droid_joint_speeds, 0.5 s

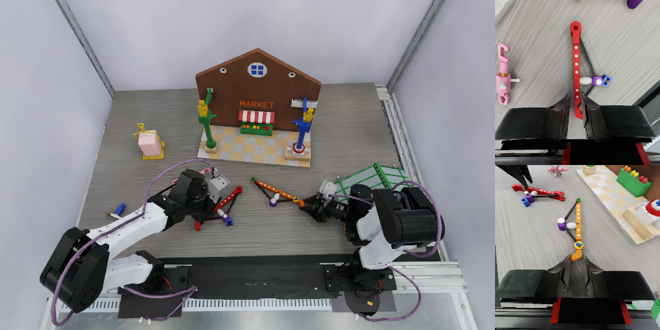R joints 2 91 2 61 -55 -25, 231 -165 19, 47 84 -28, 87 -49 1, 24. L joints -34 68 28 -14 10 13, 209 143 34, 39 -46 -80, -75 -66 1, 20. Camera -162 7 966, 50 1 -87, -1 -100 -2

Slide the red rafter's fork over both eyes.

[0.00, 0.00, 0.00, 0.00, 0.00, 0.00, 1.00, -0.01, 0.07, -0.03, 0.10, -0.01, -0.01, 0.76]
